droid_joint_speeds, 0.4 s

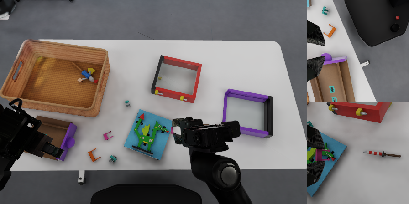R joints 3 -19 25 -130 -110 -25 -88, 364 -92 91, 30 29 -91, -93 -13 -35, 25. L joints -73 79 -80 -122 -32 -68 -66, 268 296 161, 0 -1 -100, 38 92 -1, 23. Camera 146 -6 872, 39 -1 -92, 2 -100 2

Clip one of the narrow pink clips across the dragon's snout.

[-0.21, 0.07, 0.09, 0.19, -0.23, -0.71, -0.06, 1.00, 0.00, 0.00, 0.00, 0.00, 0.00, 0.00, 0.00, 0.74]
